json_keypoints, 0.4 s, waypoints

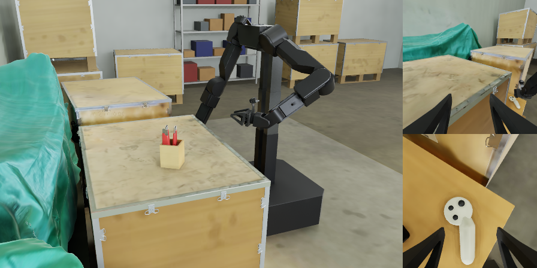R 441 -358 -290, 39 -52 -76, -79 -61 1, 66. L 376 305 111, 71 -70 8, -70 -71 0, 49. Base. Camera 1114 1854 628, -32 -88 -34, -94 34 0
{"right": {"points": [394.7, -296.3, -198.7, 475.2, -332.0, -290.8, 407.1, -384.6, -289.8]}, "left": {"points": [290.8, 388.8, 100.5, 351.8, 280.4, 110.7, 400.1, 329.5, 110.4]}, "base": [0.0, 0.0, 0.000]}

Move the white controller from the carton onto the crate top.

{"right": {"points": [394.1, -296.4, -210.5, 474.7, -332.0, -302.6, 406.6, -384.6, -301.6]}, "left": {"points": [290.2, 388.2, 101.4, 350.8, 279.3, 111.5, 400.2, 329.4, 111.3]}, "base": [0.1, 0.3, 0.000]}
